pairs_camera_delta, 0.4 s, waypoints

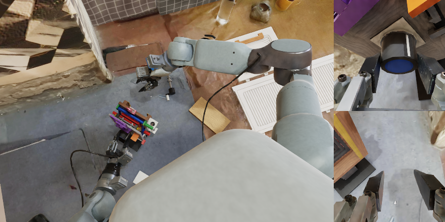R -121 -106 1107, -58 34 74, -27 -94 22, 41. L -180 100 1058, 15 -76 63, 64 56 53, 43. Camera 1202, 0 -29 -96

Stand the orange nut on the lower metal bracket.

R: position x=+22 y=-25 z=+56 rotation rx=-0.8 ry=+3.0 rz=+25.6 grip=+1 | L: position x=+0 y=+0 z=+0 grip=-13
